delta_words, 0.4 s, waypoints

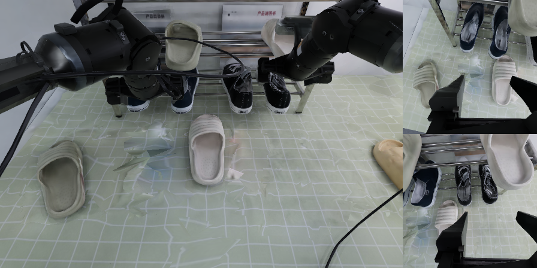R 198 291 446, 3 82 58, 100 0 -4, 100. L -118 305 397, -11 83 55, 99 3 16, 100. Camera 518, 0 73 68, 100 0 0

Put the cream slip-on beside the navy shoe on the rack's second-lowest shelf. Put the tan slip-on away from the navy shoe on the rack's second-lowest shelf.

R left 99 down 80 near 69 tipaway 1 ccw 2 open 1 L left 108 down 63 near 94 tipnear 6 ccw 10 tipright 2 open 1
